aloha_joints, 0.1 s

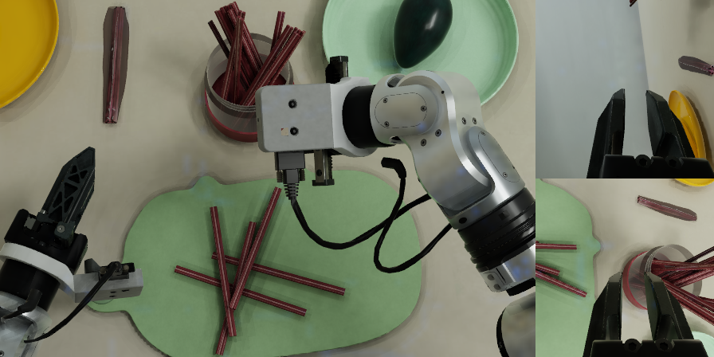R joints -52 -37 35 13 7 16 64, 352 -8 109, 22 73 -65, 92 5 38, 18. L joints -40 74 -89 -27 22 42 38, 320 148 104, 93 -36 -2, 6 21 -98, 18. Camera 26 -20 833, 36 2 -93, 0 -100 -2
[-0.704, 1.293, -1.552, -0.479, 0.386, 0.730, 0.655, 0.22, -0.903, -0.651, 0.617, 0.234, 0.117, 0.277, 1.118, 0.21]

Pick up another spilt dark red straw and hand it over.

[-0.705, 1.292, -1.552, -0.478, 0.386, 0.731, 0.654, 0.24, -1.091, -0.617, 0.792, 0.425, -0.018, 0.033, 1.318, 0.20]
